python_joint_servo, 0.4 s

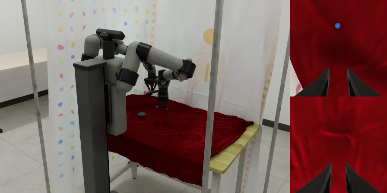R joints -61 51 -80 -123 -22 29 -70, 348 -86 112, -1 0 -100, 81 59 -1, 19. L joints -78 21 -87 -59 20 28 -59, 537 150 128, 1 0 -100, -100 -5 -1, 26. Camera -1074 -1114 825, 73 60 -34, 64 -77 0
right.servo_j([-1.058, 0.895, -1.393, -2.153, -0.388, 0.498, -1.227])
right.gripper.move(0.019)
left.servo_j([-1.360, 0.371, -1.524, -1.033, 0.345, 0.492, -1.038])
left.gripper.move(0.026)

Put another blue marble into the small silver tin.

right.servo_j([-1.063, 1.234, -1.311, -2.123, -0.269, 0.308, -1.146])
right.gripper.move(0.020)
left.servo_j([-1.202, 0.200, -1.518, -0.857, 0.168, 0.302, -1.005])
